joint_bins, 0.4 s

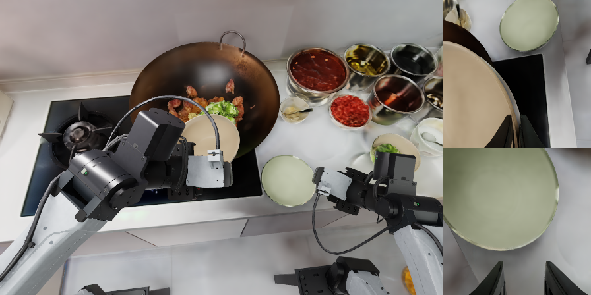R joints -13 53 44 -52 -22 -76, 230 -298 141, 52 26 -82, 82 -41 39, 30. L joints -44 86 95 -60 16 50, 244 9 288, 24 -61 -75, -94 5 -34, 7. Camera 45 3 783, 45 -5 -89, -11 -99 0

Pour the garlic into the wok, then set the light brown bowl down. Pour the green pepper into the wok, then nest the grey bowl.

83 149 145 114 118 98 78 104 141 129 139 115 121 0
